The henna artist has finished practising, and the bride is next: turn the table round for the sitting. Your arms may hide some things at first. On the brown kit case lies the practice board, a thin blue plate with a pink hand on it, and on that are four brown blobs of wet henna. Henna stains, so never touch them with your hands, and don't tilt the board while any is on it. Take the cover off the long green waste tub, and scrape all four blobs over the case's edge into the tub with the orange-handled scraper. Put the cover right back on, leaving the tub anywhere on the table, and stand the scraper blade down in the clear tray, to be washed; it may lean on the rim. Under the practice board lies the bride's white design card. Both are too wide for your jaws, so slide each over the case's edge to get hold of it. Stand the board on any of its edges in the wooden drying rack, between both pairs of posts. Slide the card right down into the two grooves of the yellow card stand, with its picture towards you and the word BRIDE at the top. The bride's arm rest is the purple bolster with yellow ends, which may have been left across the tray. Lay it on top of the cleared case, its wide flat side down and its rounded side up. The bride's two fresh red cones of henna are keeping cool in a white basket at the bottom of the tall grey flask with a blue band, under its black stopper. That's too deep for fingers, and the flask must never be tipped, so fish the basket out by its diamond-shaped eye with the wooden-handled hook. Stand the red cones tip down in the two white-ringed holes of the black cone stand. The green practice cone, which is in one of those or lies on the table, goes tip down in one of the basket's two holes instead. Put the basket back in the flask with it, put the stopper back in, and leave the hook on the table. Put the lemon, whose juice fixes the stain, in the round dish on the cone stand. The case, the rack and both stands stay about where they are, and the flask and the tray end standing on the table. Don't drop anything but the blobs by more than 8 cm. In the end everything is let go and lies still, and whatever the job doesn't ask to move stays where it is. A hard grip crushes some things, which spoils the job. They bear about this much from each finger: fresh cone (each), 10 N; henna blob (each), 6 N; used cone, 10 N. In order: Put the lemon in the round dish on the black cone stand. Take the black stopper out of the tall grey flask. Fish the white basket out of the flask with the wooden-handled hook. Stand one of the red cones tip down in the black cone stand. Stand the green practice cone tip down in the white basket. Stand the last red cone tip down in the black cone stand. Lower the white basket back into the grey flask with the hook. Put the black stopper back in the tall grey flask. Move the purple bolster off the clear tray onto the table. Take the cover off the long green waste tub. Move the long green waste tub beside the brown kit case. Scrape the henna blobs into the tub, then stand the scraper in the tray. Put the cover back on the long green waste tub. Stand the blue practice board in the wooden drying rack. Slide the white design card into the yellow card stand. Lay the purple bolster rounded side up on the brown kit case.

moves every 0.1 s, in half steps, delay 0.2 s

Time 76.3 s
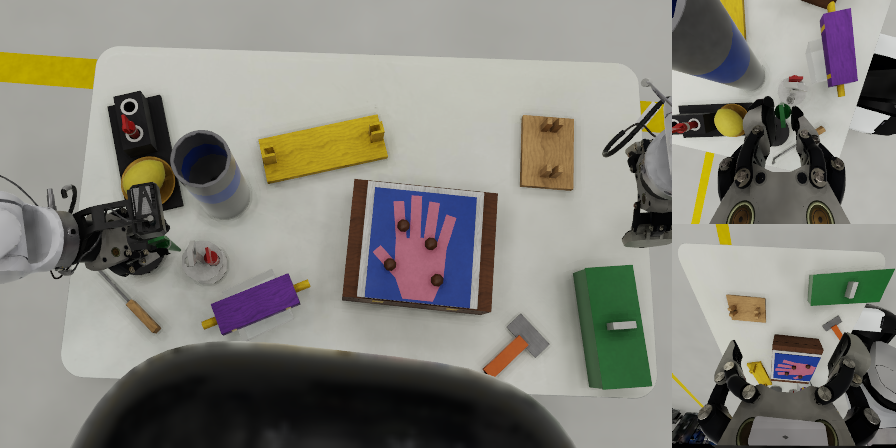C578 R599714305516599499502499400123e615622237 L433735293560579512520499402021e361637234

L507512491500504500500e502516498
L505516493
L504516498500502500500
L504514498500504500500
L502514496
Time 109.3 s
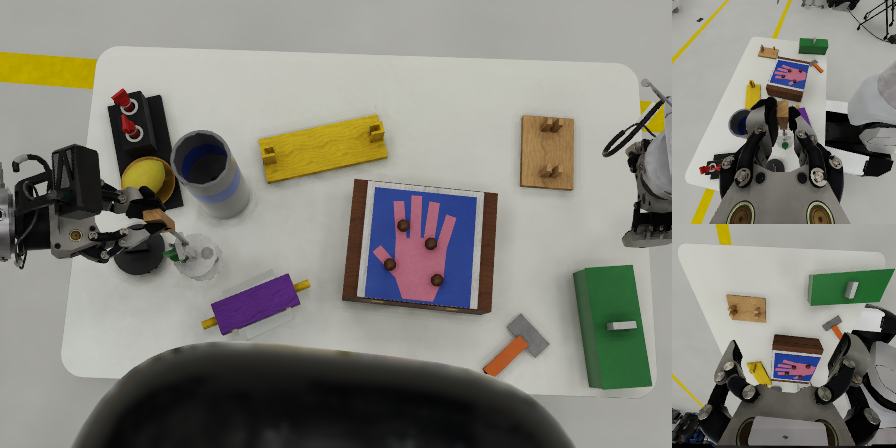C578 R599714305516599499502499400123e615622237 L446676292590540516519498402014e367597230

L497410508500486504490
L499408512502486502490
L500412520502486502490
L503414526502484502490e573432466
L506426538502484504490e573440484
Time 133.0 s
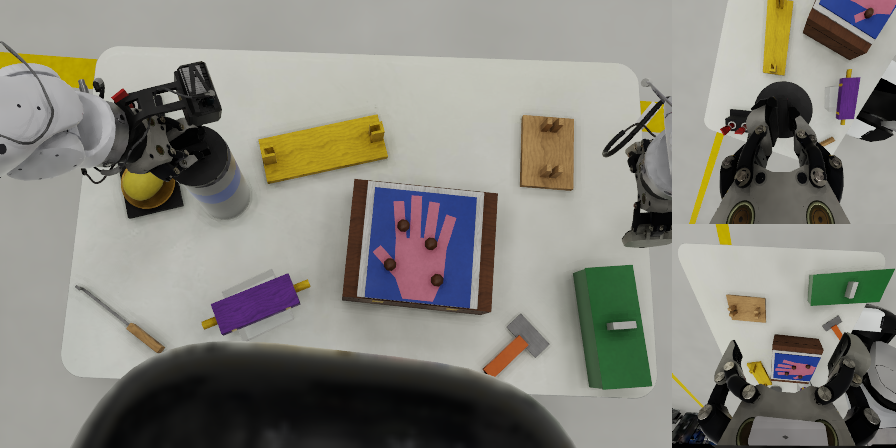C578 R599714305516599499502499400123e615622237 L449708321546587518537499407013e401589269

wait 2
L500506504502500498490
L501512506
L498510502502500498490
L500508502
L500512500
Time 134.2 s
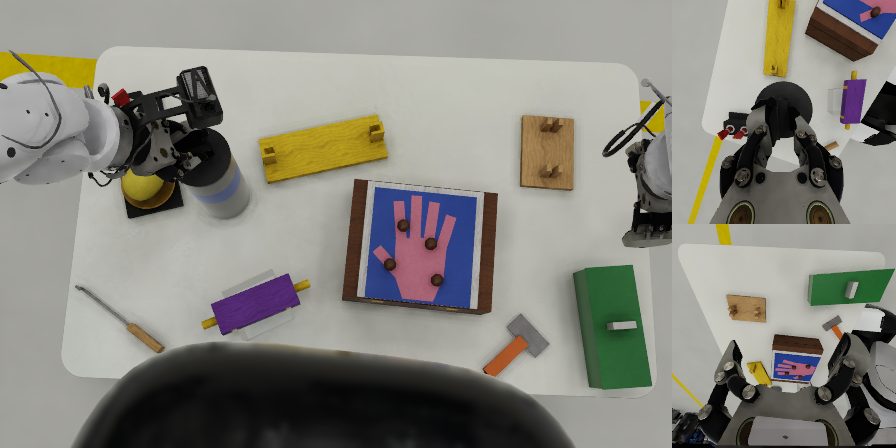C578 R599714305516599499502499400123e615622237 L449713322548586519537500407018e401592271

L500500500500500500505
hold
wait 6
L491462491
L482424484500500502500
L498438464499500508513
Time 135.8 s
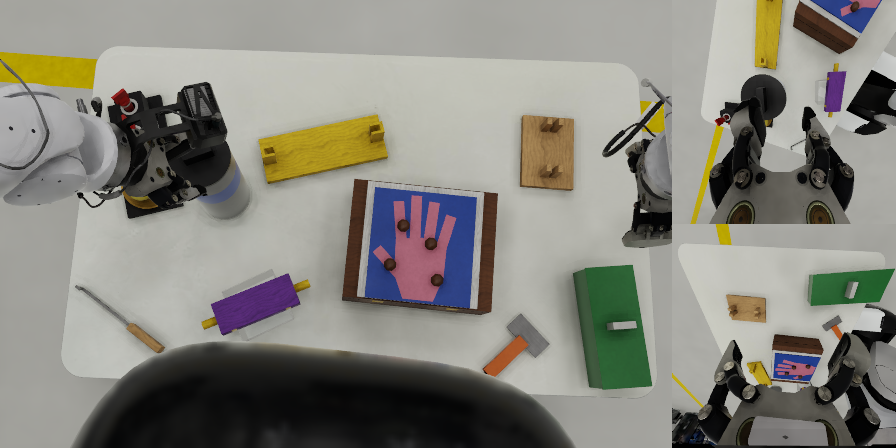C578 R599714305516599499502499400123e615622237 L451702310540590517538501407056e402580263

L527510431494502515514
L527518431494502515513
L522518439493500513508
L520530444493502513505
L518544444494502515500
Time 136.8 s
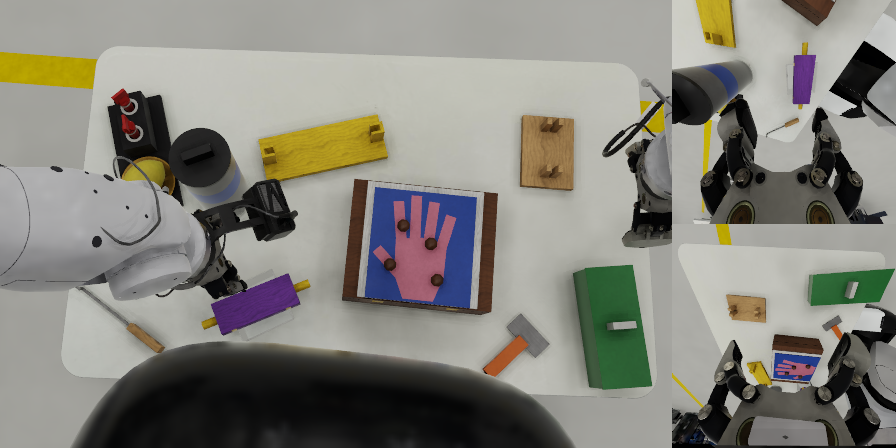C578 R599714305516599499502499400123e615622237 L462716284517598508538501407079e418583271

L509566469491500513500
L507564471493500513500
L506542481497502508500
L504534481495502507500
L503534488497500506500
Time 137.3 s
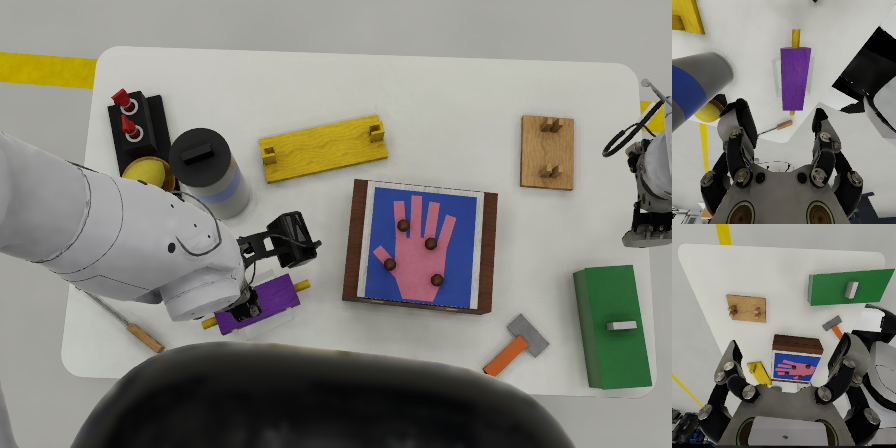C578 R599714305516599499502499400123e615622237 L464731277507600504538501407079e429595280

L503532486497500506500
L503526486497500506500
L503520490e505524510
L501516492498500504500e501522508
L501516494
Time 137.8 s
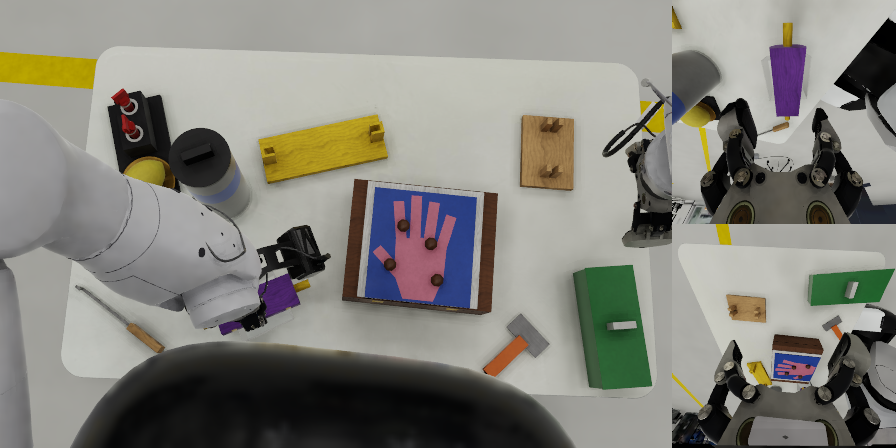C578 R599714305516599499502499400123e615622237 L465738275502600502538501407079e434601283

L501514494
L501514492498500502500
L501514494
L502508496
L500504498
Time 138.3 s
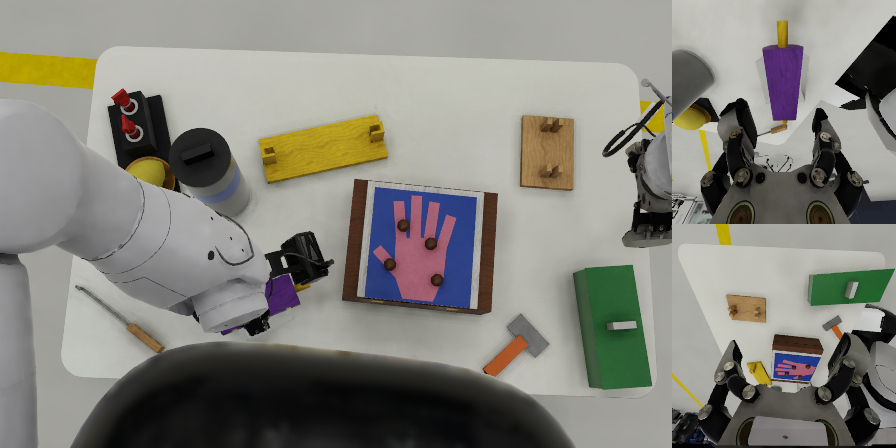C578 R599714305516599499502499400123e615622237 L465741273501600501538501408079e435605284

hold
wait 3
L498524500
L498544500
L498546498
L500538498
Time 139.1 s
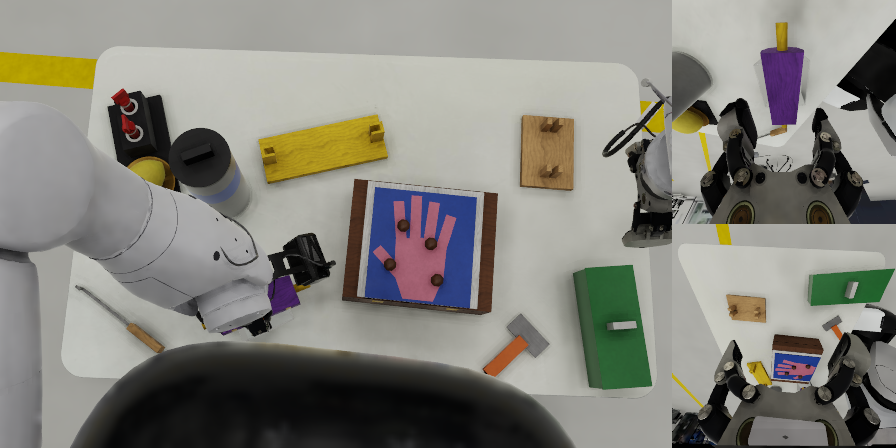C578 R599714305516599499502499400123e615622237 L465746274501600501538501408079e436609285

L500530500
L498524500
L498520500
L498516500
L498514500
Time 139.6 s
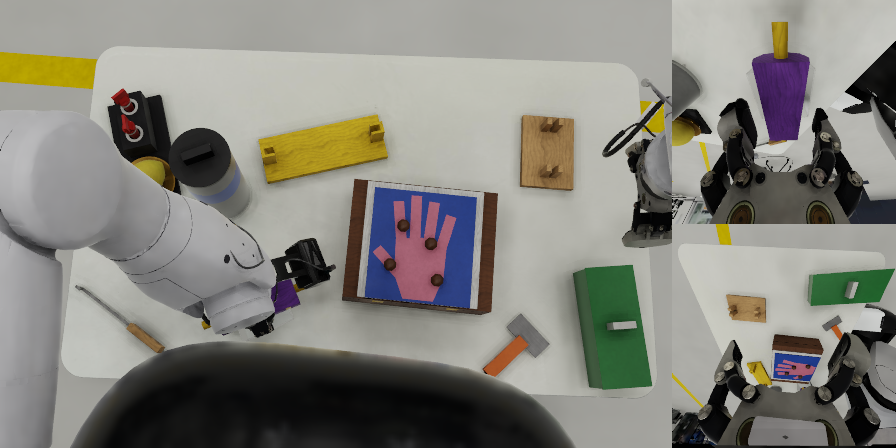C578 R599714305516599499502499400123e615622237 L465753273500600501538500408079e438617286

L498514500
L500516500
L500512500
L498506500500500502460
L498502502500500502460
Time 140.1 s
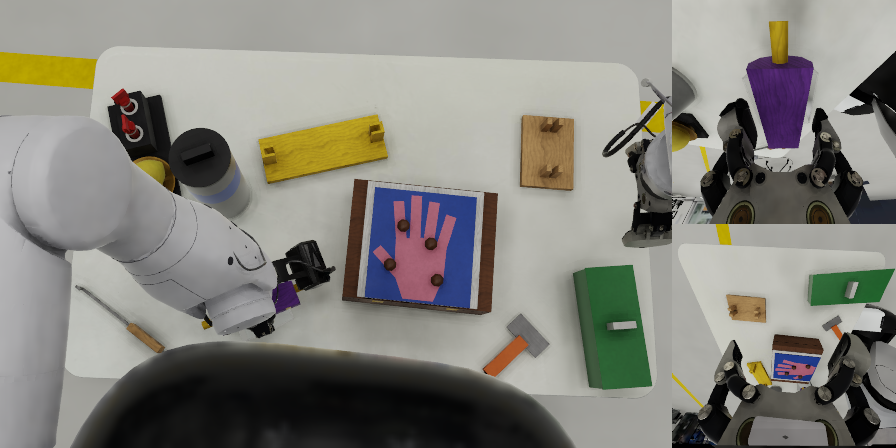C578 R599714305516599499502499400123e615622237 L465756273500600501538500408079e438620286

L498502500500500500460
L498500500500500500460
L498500500500500500460
L498500500500500500460
hold
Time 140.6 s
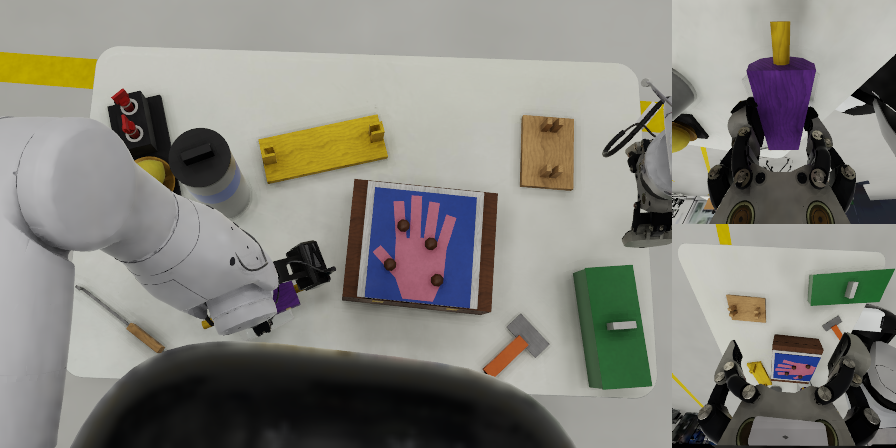C578 R599714305516599499502499400123e615622237 L465757273500600501538501408057e438618286

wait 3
L486460505500504500490
L475420511500508500490
L458428522500510500490
L447454528500514500490
L436466527500514500490
L437478529502514500490e461468490
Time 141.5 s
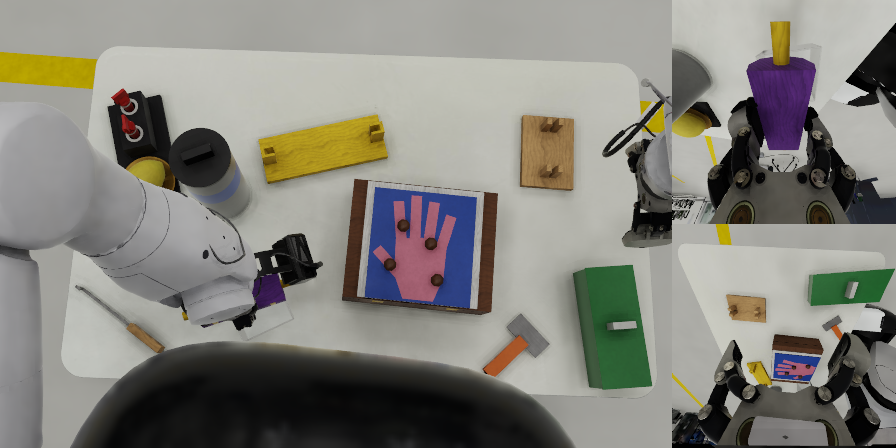C578 R599714305516599499502499400123e615622237 L457745276500600500530500405057e433607284

L435490529502512500490e461482494
L434496527500512500490
L458498520500508500490
L458500524502508500490
L446502526500512498490
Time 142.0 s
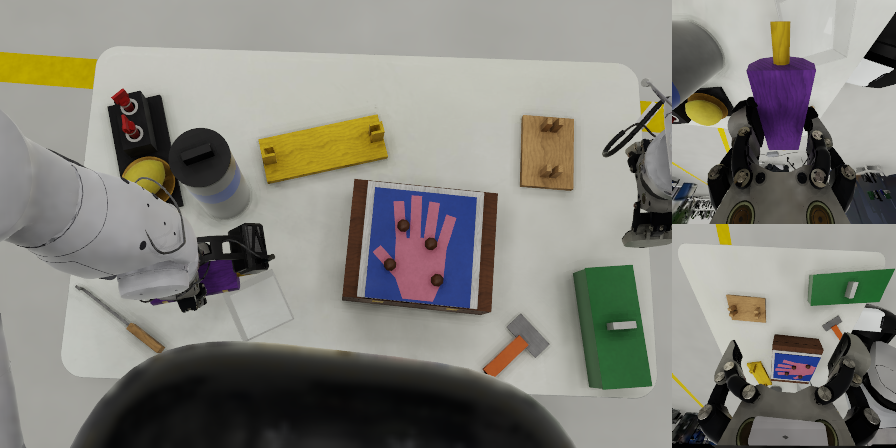C578 R599714305516599499502499400123e615622237 L441742282500600500519500402057e426602283

L433504531500512500490
L447526528502514500490
L460550522502518500490
L475544509498512500490
L488548501498510500490e493548511
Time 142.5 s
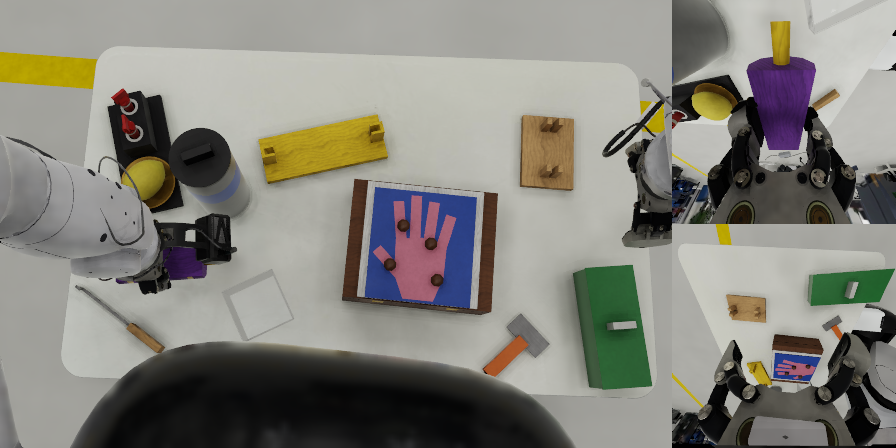C578 R599714305516599499502499400123e615622237 L428747288501600500505500400057e422605283

L500558502500512498490e497558512
L504560498500510498490
L506546499500508500490
L506536501
L506530503
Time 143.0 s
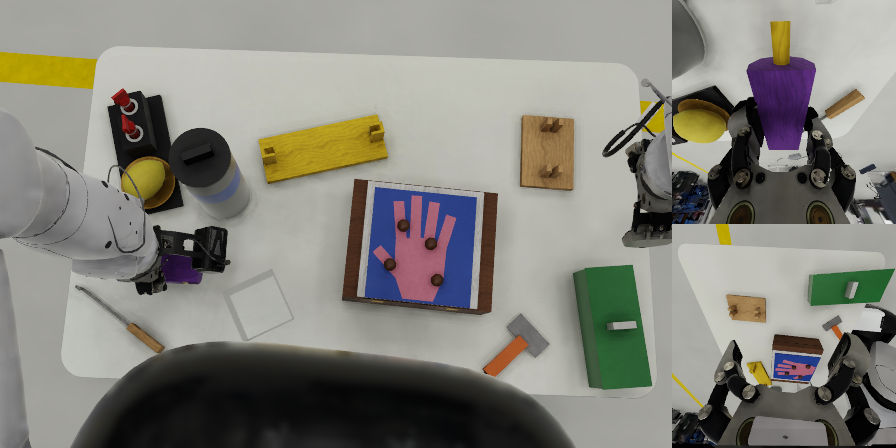C578 R599714305516599499502499400123e615622237 L426760288501600499496499400057e422617286

L506526501
L508522501
L508518501
L506516503
L506510503
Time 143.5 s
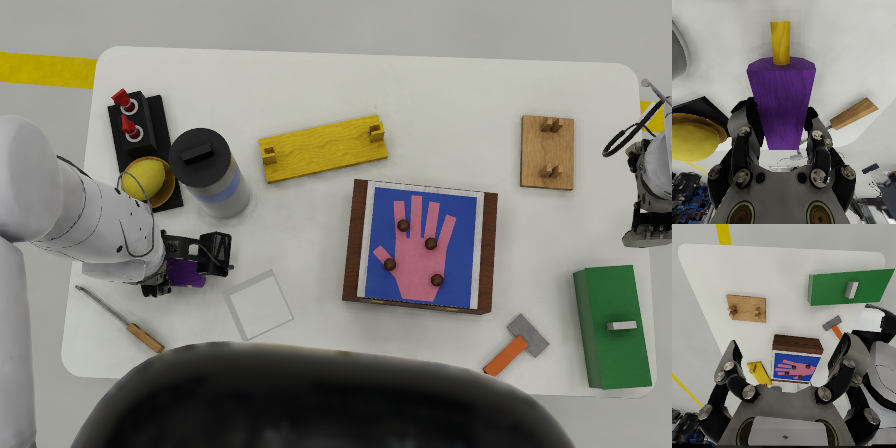C578 R599714305516599499502499400123e615622237 L426766288501600499496499400057e423624287

L506510503
L508514503
L508512501
L508506501500502498522
L506502503500502498522
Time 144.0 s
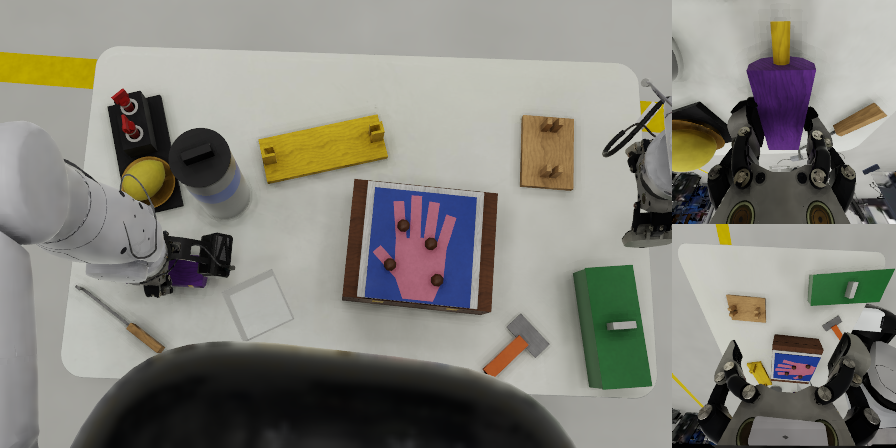C578 R599714305516599499502499400123e615622237 L426769288501600499496499400057e423627287

L506500503500502498518
L504500502
hold
hold
hold
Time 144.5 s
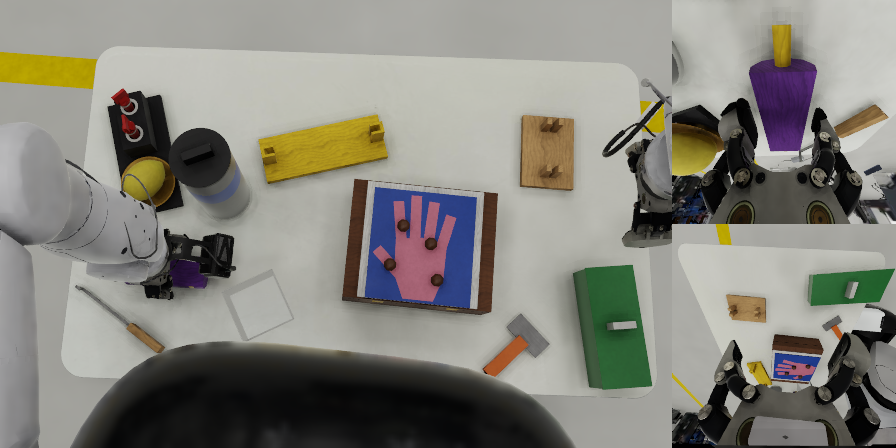C578 R599714305516599499502499400123e615623235 L427769289502600499494499400078e423625287

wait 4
R504516477500498504486 L500470498500498500500
R509532455499498506486 L498440498502496500500
R512542440497500506491 L492428501
R512542442499500506485 L481444494502486500500
R510542441501500506486e515510452 L470458487502476500500
R510538445499500506491e512504459 L468468483502476500500
R512536444499498506484 L468468483502474500500
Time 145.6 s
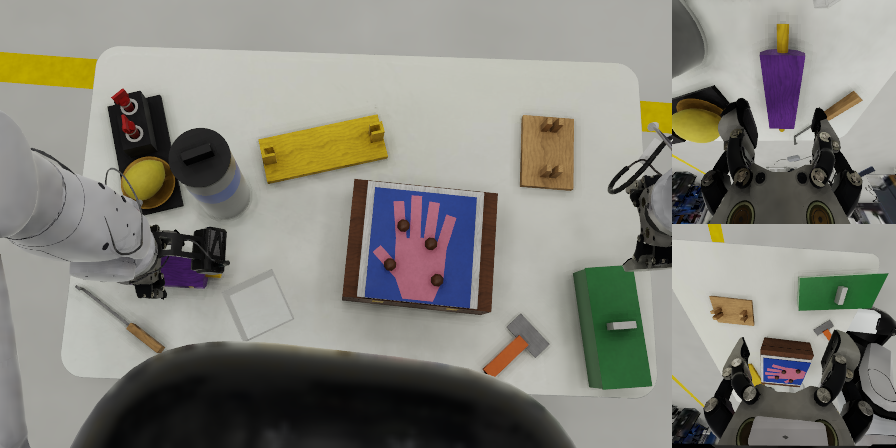C578 R602724293511599500504500400098e619627226 L425756287503600500504500400078e419614285

R514538442499498506486 L468468481502472500500
R510540441497500506492 L468472483502474498500
R510540441499500506485 L470472483502474498500e452472479
R512542438499500506486 L470468485502472498500
R510540439497500506491 L474470487502474498500
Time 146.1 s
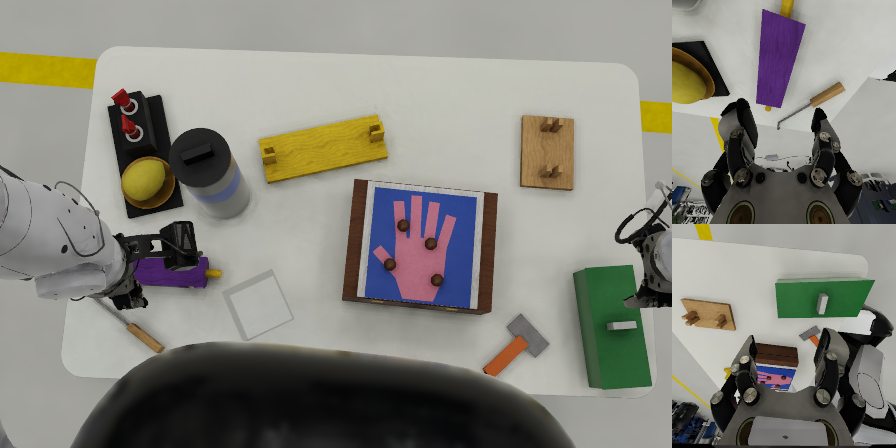C578 R605733281507600500506500400079e622631214 L417749283504600502526501403078e410607281

R510540441499500506486 L477470492504474500500
R510542441499500506488 L479466496504472500500
R510540441499500506493 L482468498502474498500
R504522465 L480462504502470498500
R501508486 L481454508502464498500
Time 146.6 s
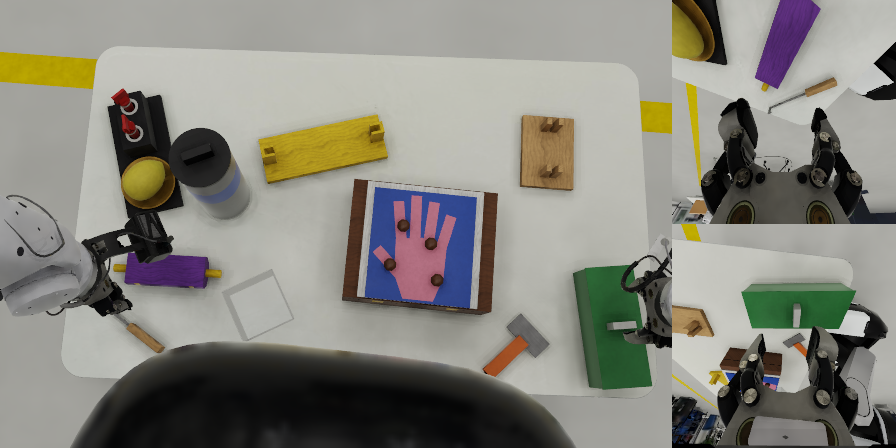C578 R608742267502600500508500400059e622634204 L412741281505600506548503412078e401599275

L488448519504460498500
L493446525504460498500
L497444530504462496500
L498444534504462496500
L498444536506462497500
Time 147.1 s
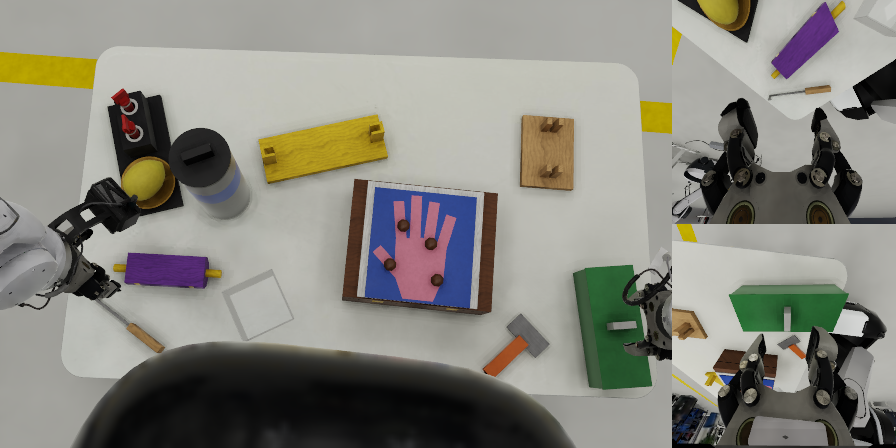C578 R608743265501600500507500400059e622635201 L409728286505599509575503434078e395589266

L500444536506462497500
L500444536504462498500
L500444536504464498500
L500448538506466497500
L499456532504472498500
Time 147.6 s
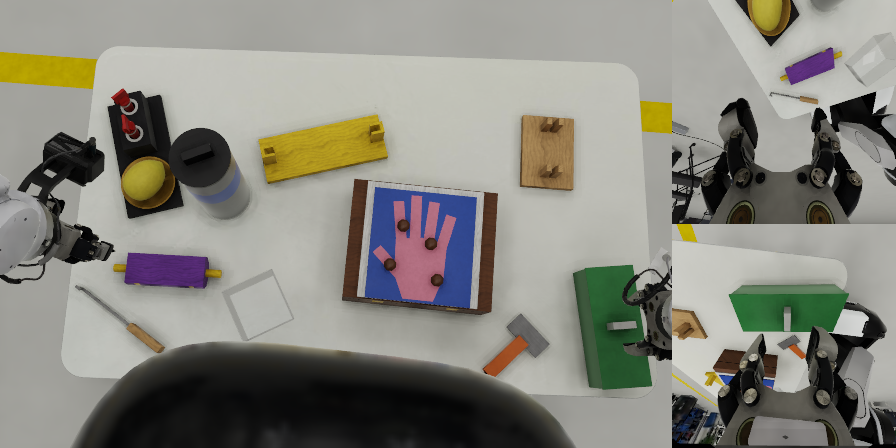C578 R608743265501600500507499400059e622635201 L409714295503599513593502464078e392581257

L501464524502478498500
L500478516502486498500
L499484512502488498500
L499482510502488500500
L499482512502488500500
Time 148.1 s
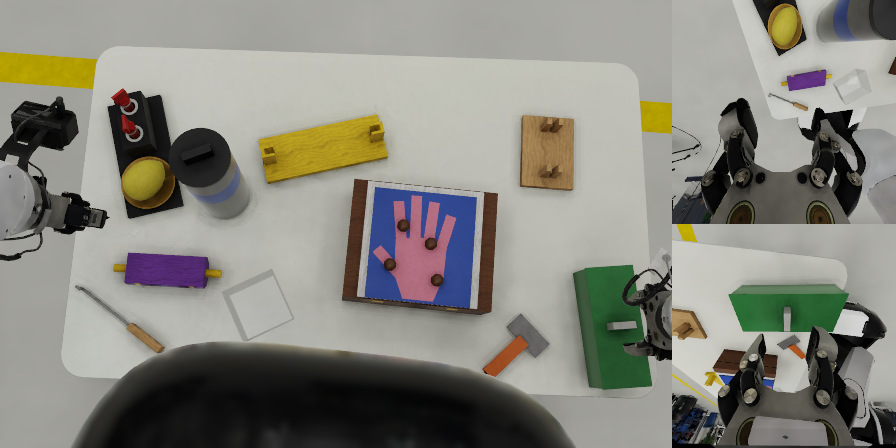C578 R608743265501600500507499400059e622635201 L409707300502599515598501482078e392578252

L499484510502490500500
L499486510502492500500
L501486508500492498500
L499486508500490498500
L499488508502492500500
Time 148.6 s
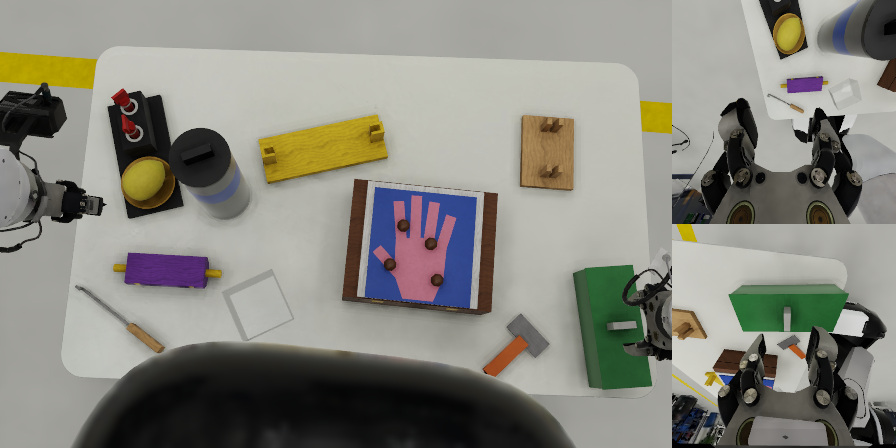C578 R608743265501600500507499400059e622635201 L409703302501599517600501490078e391576250

L500494504
hold
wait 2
R498520500
R498536500
R499538494
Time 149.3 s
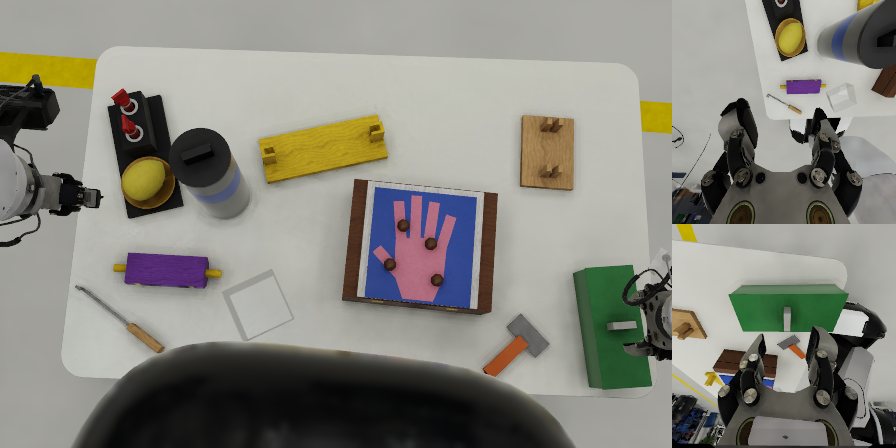C578 R608745265501600501507501400059e622635203 L408702304500598518600501494078e391576249

R500530496
R500524498
R500520498
R500516498
R500512498
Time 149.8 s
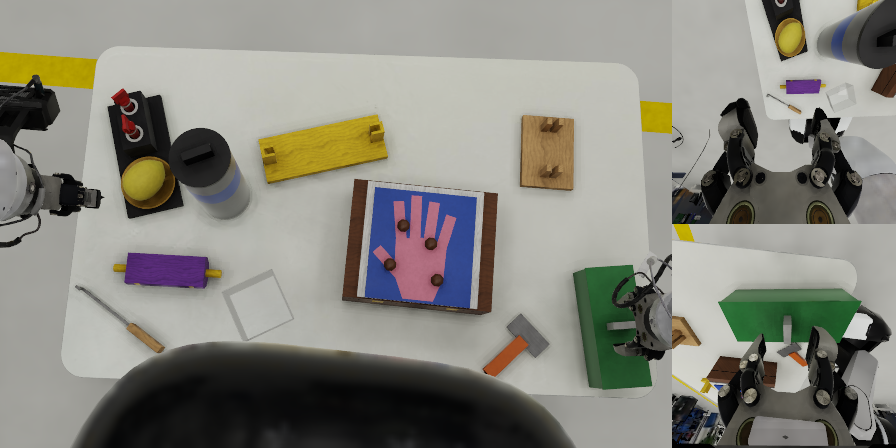C578 R608752265501600500507500400059e622634209 L408702304501598518600501494078e391576249

R500512500
R498514500
R498514500
R500508500498500500460
R500502500498500500460
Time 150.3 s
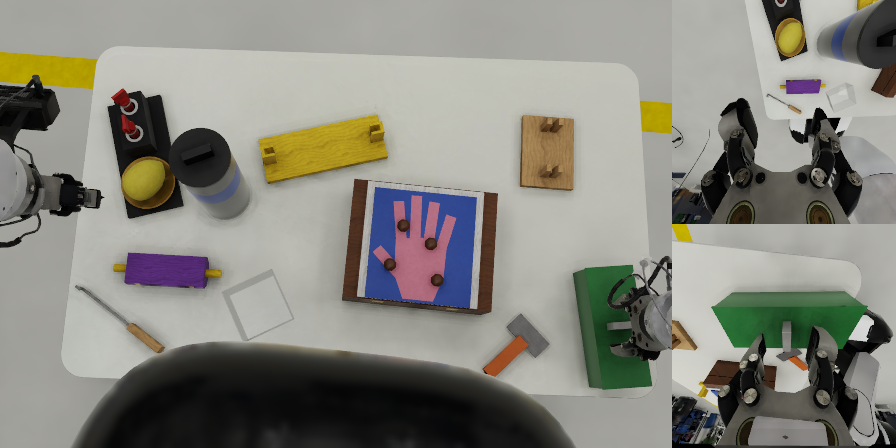C578 R608756265501600500507500400059e622634213 L408702304501598518600501494078e391576249

R500500500500500500460
R498500500500500500472
R498500500500500500486
R498500500500500500489
R498500500500500500489
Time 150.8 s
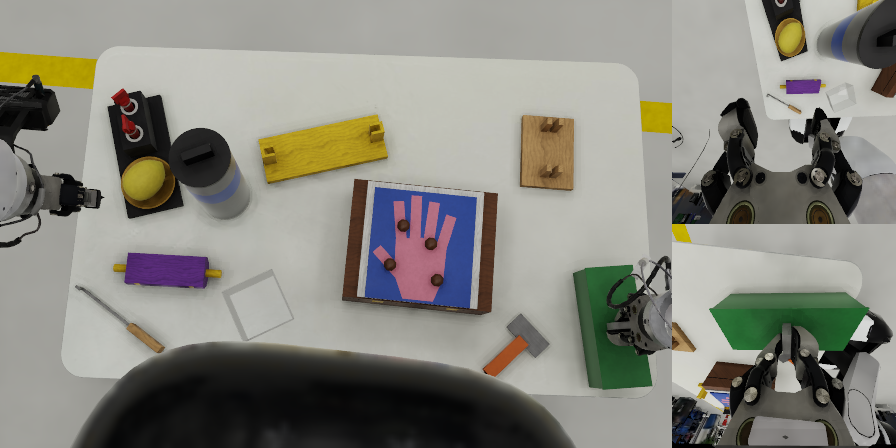C578 R608756265501600499507499400012e622634214 L408702304501598518600501494078e391576249

R498500500500500500489
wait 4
R494474521500506500490
R490446539500512500490
R489452570504516500490
R488476580504518500490
R488488582502518498490
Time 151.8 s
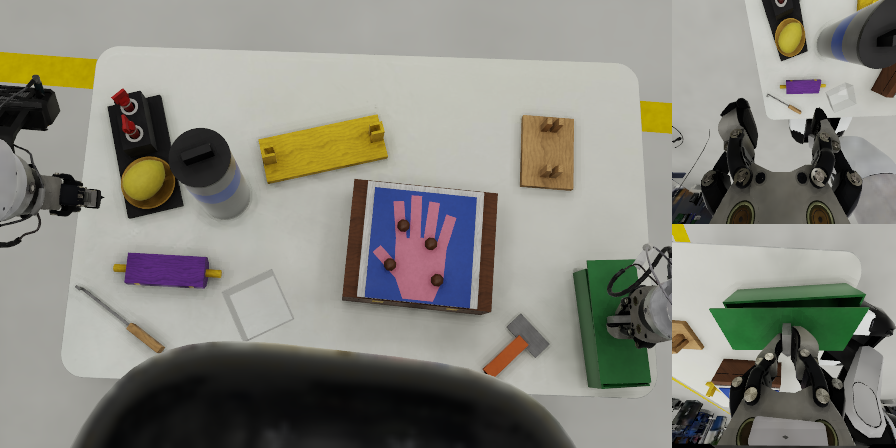C578 R605750270500600498498498400012e621633216 L408702304501598518600501494078e391576249

R495492553502510498490
R495492551502510498490
R490492561500518498490
R488488580502518498490
R493492553502510498490
